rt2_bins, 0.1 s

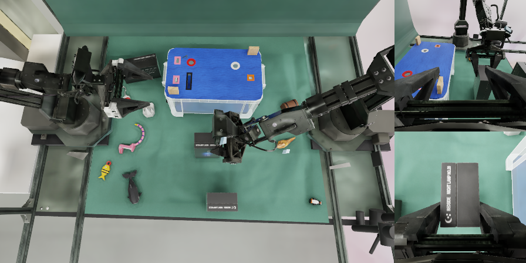R -101 -11 114, -1 64 -77, 100 2 0, 51. L -3 178 289, 2 -100 -7, -100 -2 8, 74. Camera -302 24 873, 30 2 -95, 2 -100 -1

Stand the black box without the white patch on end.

0 128 128 128 128 128 128 1 135 128 128 127 123 134 23
